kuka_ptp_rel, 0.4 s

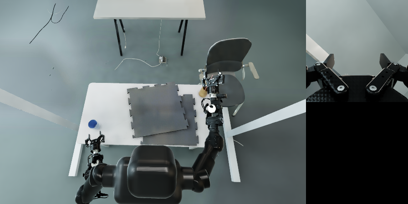R joints 54 -27 62 34 4 23 9, 659 -403 461, 96 3 29, -20 -67 72, 88. L joints 30 18 -80 -76 -42 -30 -7, 275 476 93, 91 32 -26, -32 95 4, 88. Camera 72 -31 1303, 38 3 -93, 3 -100 -1

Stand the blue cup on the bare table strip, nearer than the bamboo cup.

L: PTP_REL {A1 -2.50, A2 -0.68, A3 0.28, A4 3.08, A5 -1.22, A6 0.63, A7 0.97}
